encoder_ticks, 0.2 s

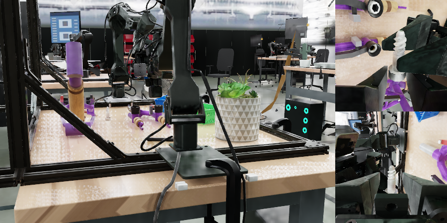R joints -9 105 53 40 -13 -91, 43 54 175, -7 97 -23, 0 -23 -97, 33. L joints 9 87 65 -31 13 -88, 16 57 181, -15 -61 -78, 9 -79 60, 20. Camera -283 -1223 269, 30 94 -17, 95 -30 0
1948,3241,2650,2508,1905,1016,33,2153,3036,2789,1692,2199,1051,20

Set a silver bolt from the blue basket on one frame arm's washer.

1950,3240,2652,2506,1900,1016,32,2154,3037,2789,1691,2200,1051,0
